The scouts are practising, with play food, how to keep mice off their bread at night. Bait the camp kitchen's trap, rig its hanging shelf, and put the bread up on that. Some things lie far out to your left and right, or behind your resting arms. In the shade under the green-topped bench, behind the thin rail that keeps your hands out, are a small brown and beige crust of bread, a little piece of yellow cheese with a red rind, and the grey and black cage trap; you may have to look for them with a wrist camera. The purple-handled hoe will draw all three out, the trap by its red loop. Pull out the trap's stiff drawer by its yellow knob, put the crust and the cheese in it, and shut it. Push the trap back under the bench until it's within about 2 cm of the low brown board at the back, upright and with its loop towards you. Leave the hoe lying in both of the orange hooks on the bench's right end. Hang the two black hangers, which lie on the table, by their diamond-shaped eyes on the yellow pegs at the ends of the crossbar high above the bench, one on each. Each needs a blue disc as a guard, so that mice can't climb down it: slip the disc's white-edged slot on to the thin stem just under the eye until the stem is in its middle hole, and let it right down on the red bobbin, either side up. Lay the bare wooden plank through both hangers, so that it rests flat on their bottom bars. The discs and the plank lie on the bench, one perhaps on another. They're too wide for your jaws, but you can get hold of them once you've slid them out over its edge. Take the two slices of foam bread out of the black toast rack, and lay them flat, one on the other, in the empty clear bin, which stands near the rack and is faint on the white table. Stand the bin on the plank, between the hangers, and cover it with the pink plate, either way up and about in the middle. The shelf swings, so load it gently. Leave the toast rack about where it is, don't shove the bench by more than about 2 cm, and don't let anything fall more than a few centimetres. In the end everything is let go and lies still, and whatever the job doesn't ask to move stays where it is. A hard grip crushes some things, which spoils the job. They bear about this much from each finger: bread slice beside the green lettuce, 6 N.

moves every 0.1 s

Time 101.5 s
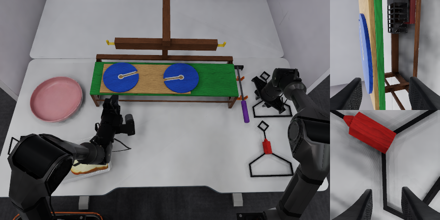C564 R601704360507598517552511415031 L458686351510528595498596472048

R503498501
R502498501
R502498501
R501498501
hold
hold
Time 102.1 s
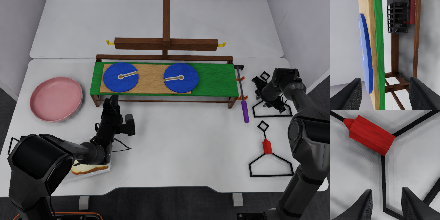C564 R602704360509598517552510415031 L458686351510528595498596472048

hold
R500507502 L500500507
R501516504 L500499514
R501522506 L501500524
R501526505 L501505531
R501518503 L501509533
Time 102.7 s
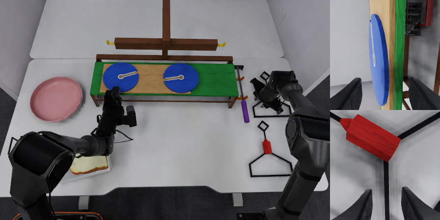C564 R602709362509598518552511415031 L459683358510525596500597475048

R501510501 L502510533498501502500
R501504500499501500469 L501511526498501502500
R501502500499501500469 L501511520497501502500
R500503499499501500484 L500510511497501502500
R500504498 L500509505497501501500
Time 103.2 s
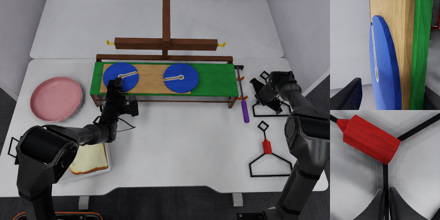C564 R602710363509598518551511415004 L460684368510525596499597474048

R500503497 L499516501
R500503497 L499523501
R500503498 L499526501
R500503498 L499524501
R500503498 L498515501
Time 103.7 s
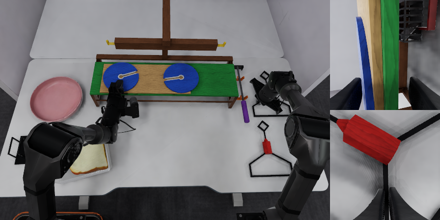C564 R602710363509598518551511415004 L461689369511525596498597475048

R500502498 L498514499
R499502498 L498514493
R499502498 L498514486497500501500
R500502498 L498515481497500501500
R500502499 L498515477496500500500
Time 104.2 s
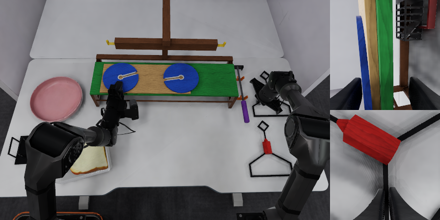C564 R602710363509598518551511415004 L460689367510523597498597477048

R500502499 L499515476495500500500
R500502498 L499515475495500500500
R500502499 L499515476495500500500
R499502499 L499515477495500500500
R500502499 L498515483495500500500
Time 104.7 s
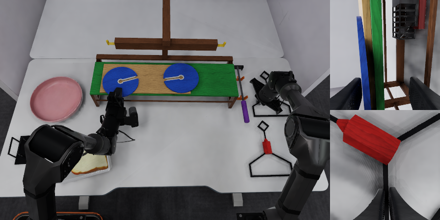C564 R602710363509598518551511415004 L460689360511523597498597477048

R500502499 L498515488495500500500
R500502499 L498507491495500501500
L498500492495500501500
L498496492495500501500
L498492494496500501500
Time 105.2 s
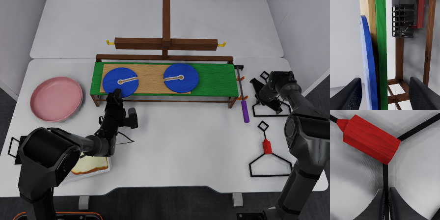C564 R602710363509598518551511415004 L460687358510525596498597475048

L499493494497500500500
L499495494
L499497494
L499498494497501501500
L499502494497501501500
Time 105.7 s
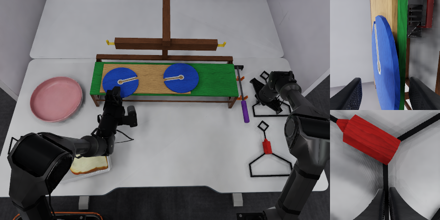C564 R602710363509598518551511415004 L460682357511525596499597475048

L499505495497500501500
L499506496
L499506496
L499506497
L500506497
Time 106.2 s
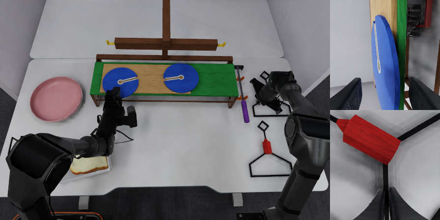C564 R602710363509598518551511415004 L460682357510526596498597474048

L500505497
L500504498
L499502499
hold
hold
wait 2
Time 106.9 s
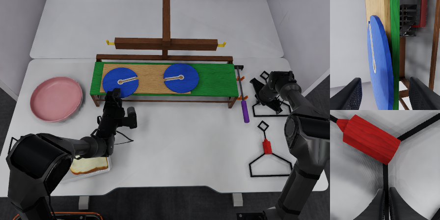C564 R602711363509598518551511415004 L460684356510528596498596472048

R499490500501499500496 L500500500500500500461
R499479501502498501496 L500500500500500500461
R499459501510491499496 L500490497500500500467
R498438502519485498496 L500481495500500500487
R488421495525477493496 L500474491500501500493
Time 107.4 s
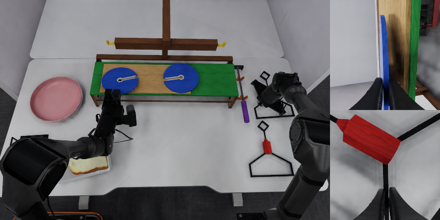C564 R601704359508597523558514420004 L460677356510524596499597476006

R477413492529473488496 L500478487497501501495
R458422486527473487496 L493477478497504500500
R442434483524473489496 L487469473500507498500
R431446482521475493496 L477460462504511496500
R426452482520477496496 L471455453505513495496
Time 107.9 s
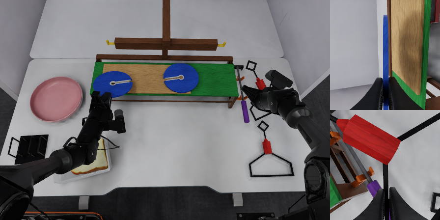C564 R586684350508588546582521446004 L455667347517527595498596473005

R424457482520479501496 L469452446507512495496
R423459481521480504496 L471452443508510496496
R422461480520479508496 L473453441510506498496
R420461479520479510496 L474454440510503499496
R419460479520478513496 L477458443510498500496
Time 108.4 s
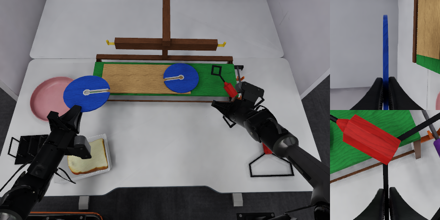C564 R553676338488578562592532477004 L439645321527511596501599488005

R418459478520478515496 L480462446510495500496
R418456478519477518496 L485472458508493500496
R417454477519477520496 L488480469506493500496
R418449478519477522496 L494490484503496499496
R419445478519477524496 L495496494
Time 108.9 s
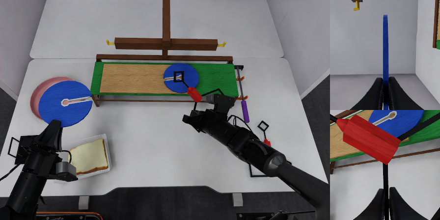C564 R525668330459563566587549507004 L434633307521500598499600501005

R419440482519478525496 L497499499
R420438484518478526496
R419438491519478525496 L503497500
R418434495519478525496 L503497500
R417438503518477525496 L501497501
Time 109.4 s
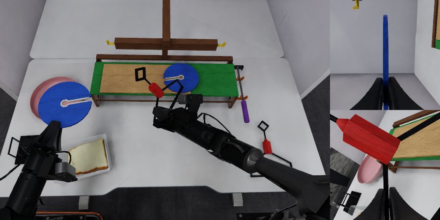C564 R491654327425533557561568541004 L434634306520500598500600500005

R417443508517476524496 L498498501
R418458514511474524496 L498498501
R421469516506473524496 L499498501
R433479518496473526496 L501498500
R446483520488474527496
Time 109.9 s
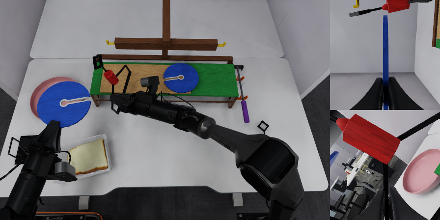C564 R459652337405508530525580555004 L433634306519500598500600500005

R470478522489481522496
R489472523494488516496
R506467514500494511496
R516464505504496509496
R513465497506497507496
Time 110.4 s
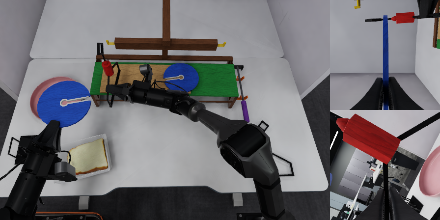C564 R456655346402499520508589545004 L433633306520499598501600500005

R507467494506497506496
R503466493507498506496
R502464493507498506496
R502464493507498506496
R501464493507498506496
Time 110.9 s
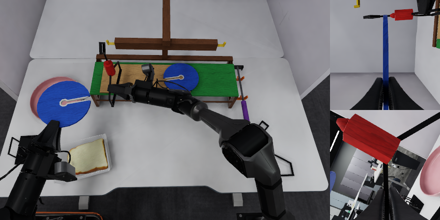C564 R457652345402498519507589546004 L433633306519500598501600500005

R501470494506498506496
R500481497504499504496
R500490500502500502496
R500495501
R500497502
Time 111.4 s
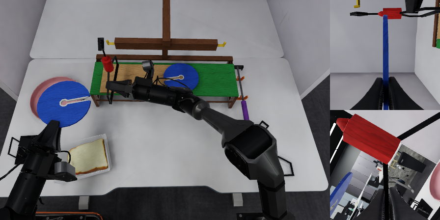C564 R458647344402494517503587550005 L433633306519500598501600500005

R500499501
R500500501
hold
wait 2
R503500500
R507499500
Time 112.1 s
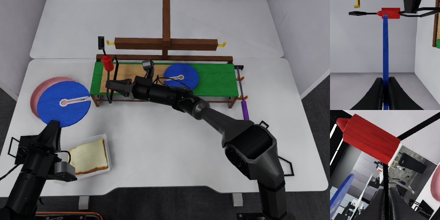C564 R458645344402493517502587550005 L433633306519500598501600500005

R510500500
R512503500
R513506500
R513508499
R513506499
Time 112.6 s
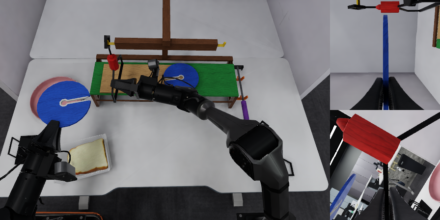C564 R462645345402493518503587550005 L433633306519500598501600500005

R514505498
R510504498
R506503497
R503504497
R502504497
R502505497
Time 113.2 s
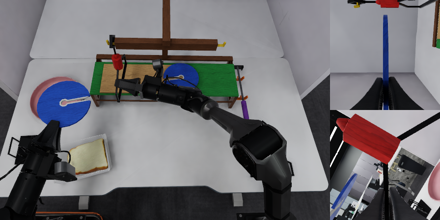C564 R465645345402492519503587550005 L433633306519500598501600500005

R502505497
R501504498
R501502499
hold
hold
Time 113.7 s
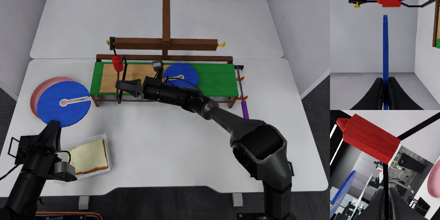C564 R465646344402493518503587550005 L433633306519500598501600500005

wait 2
R500507500 L500498510499501501496
R500513500499499499496 L500496519497502501496
R500512501 L500493532497504501496
R500510502 L500492540498506501496
R499508501499500500522 L502491546500508501496
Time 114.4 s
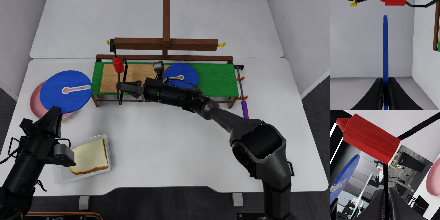C564 R465648344402493517503587550007 L433631317524504597501600496005

R499507501499500500522 L503490547501509501496
R509508499499500500516 L502490548503508501496
R518510499 L502491548504508501496
R530512497499502497500 L507492544505507501496
R537509496501504496500 L512493540505507501496
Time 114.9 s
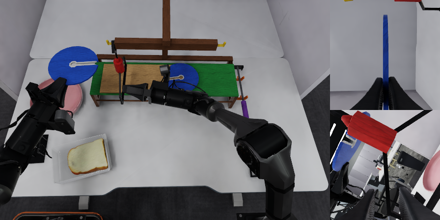C564 R472651343402494518504587549025 L434629337533503595501600496005

R543516491506512487500 L518494525504505500496
R546524487511519480500 L520496513504503500496
R551534486513525471500 L514498504502502500496
R555540488514528467500 L506500502
R560543488513526462500 L502502501
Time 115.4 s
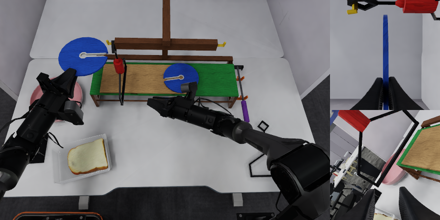C564 R492660336412520544544571555025 L440628342536500593501600499005

R563545485511522460500 L500502500
R567544483507516457500
R570543482504513455500
R573540482502509454500
R575538480500505453500
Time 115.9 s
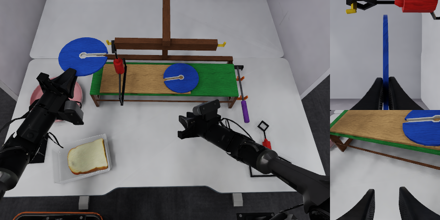C564 R517673329443554562582532548025 L440628342536500593501600499005

R577536480496502453500
R579533480494500453500
R581531479489498454500
R582530476485498455500
R582529473480496458500
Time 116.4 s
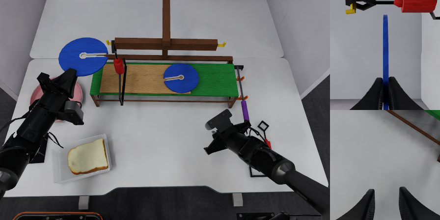C564 R547685321485582555585482550025 L440628342536500593501600499005

R583525473477495460500
R583520473473493464500
R581516474470492467500
R581517474466491472500
R581517473462491476500
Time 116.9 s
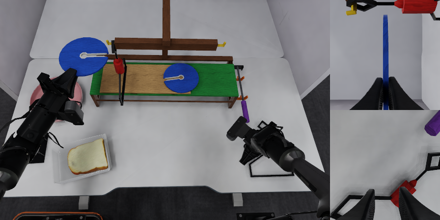C564 R583693310526594520563467570025 L440628342536500593501600500005

R573518477463492481500
R566518480465492485500
R550515486473494489500
R537512490479495492500
R521507493487498495500
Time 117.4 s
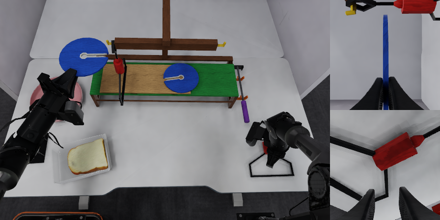C564 R604699304539592490552487585025 L440628342536500593501600499005

R511503495492499497500
R506501495495500497500
R504500495496501498500
R504500494496501498500
R504500494496502498500
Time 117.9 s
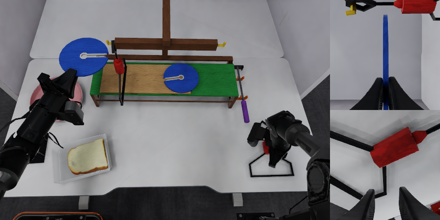C564 R605700304540591487551490586025 L440628342536500593501600499005

R503500495497501498500
R502500497
hold
hold
hold
hold
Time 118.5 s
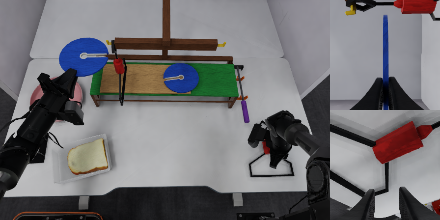C564 R606700303541590485551491586025 L440628342536500593501600499005

L506500501
L512500501
L517500502500499500496
L518502503
L519503503
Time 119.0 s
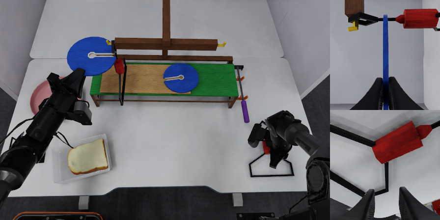C564 R606700303541590485551491585025 L447627342538499593500600501005

L520503503
L521502503
L522501504
L523500504
L523497504
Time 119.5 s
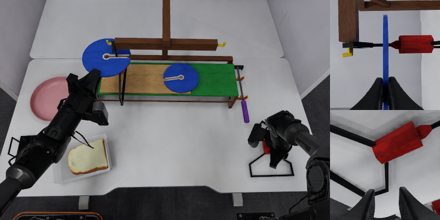C564 R606700303541590485551491585025 L457629342537501593499600500005

L521497503
L518496503
L511497503
L505496502
L502497501
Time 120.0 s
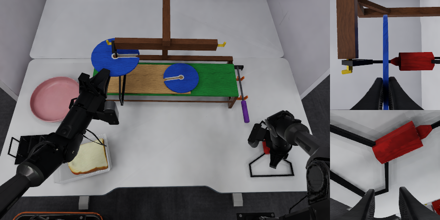C564 R606700303541590485551491585025 L462629343536501593499600500005

L502496501
L502503501
L501509501
L500513501
L500515500
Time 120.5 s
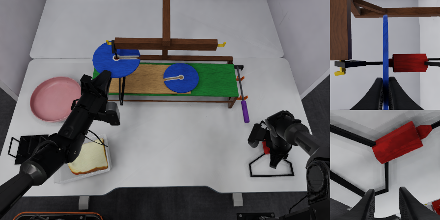C564 R606700303541590485551491585025 L463632343536501593499600499005

L500510500
L500505499
L500502499
L500502499
hold
hold
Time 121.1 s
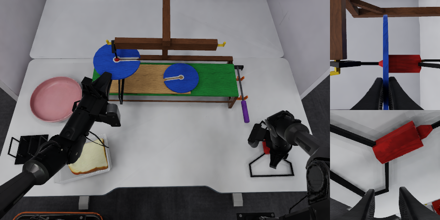C564 R606700303541590485551491585025 L462634343536500593499600500005

hold
hold
hold
hold
R502505500 L500501500500499500520
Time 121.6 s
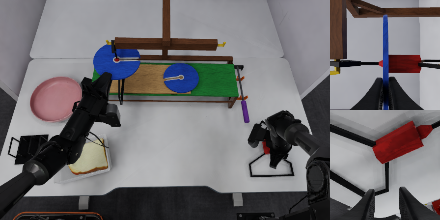C564 R606700303541590485551491585025 L462634343536500593500600500005

R504509499 L500501500500499500520
R505512500 L500501500500500500514
R506512500
R504508501 L497500490
R502504502 L493500480
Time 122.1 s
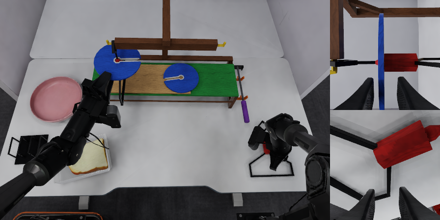C564 R607703302542590484550492586025 L462635341536501593500600499024

R501502502 L491500468499500497500
R501502502 L490497461499500493500
R501501502 L501502469494501479500
R501501502 L511508479489501467500
R501501501 L519509490486501457500
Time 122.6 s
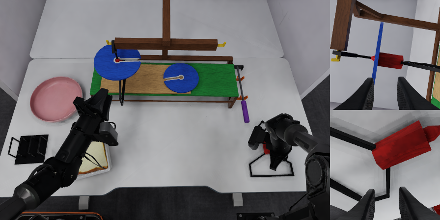C564 R608704302541590485551491586025 L463637330537501593522597491024

L521508496485499453500
L522510500484499453520
L522511502483498453520
L522510504484497452511
L522508507484496451500
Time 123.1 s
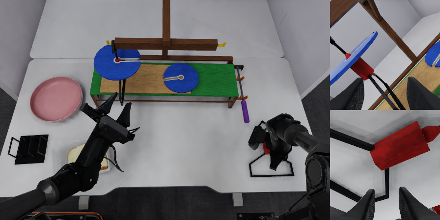C564 R608704303541590485551491586025 L473643329535502594574561471044

L522508510485495451500
L522509512485494452500
L522513514486493452500
L521517516485492452500
L521522520485491452500
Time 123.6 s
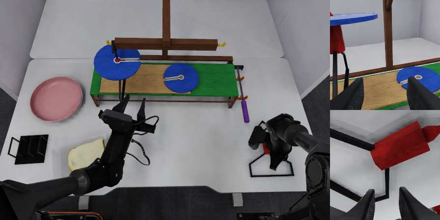C564 R608704302541590485551491586025 L482650334527505596596497473044

L522525522486490453500
L524529524486490453500
L525532524487489453500
L530534523488489452500
L534535522489489452500
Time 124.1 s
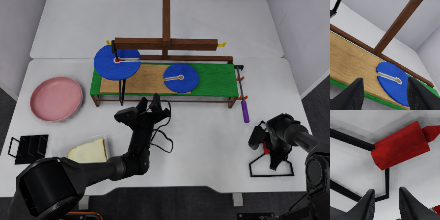C564 R608704302541590485551491586025 L493664343516512598576436496044

L540535520490490452500
L544536518491490452500
L547535515492490453500
L548535513492490454500
L539528509493492462500
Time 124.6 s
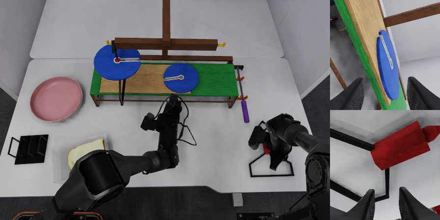C564 R608704302541590485551491586025 L510680350510517598522404515044

L530521507494495470500
L518511504496498483500
L511504502497500492500
L506500501498501497500
L505499500
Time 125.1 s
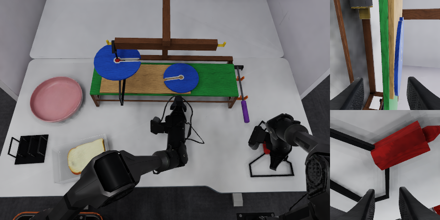C564 R608704302541590485551491586025 L515685351509520598502402520044

L505499500
L505498500
L504498500
L503498500
L502498500
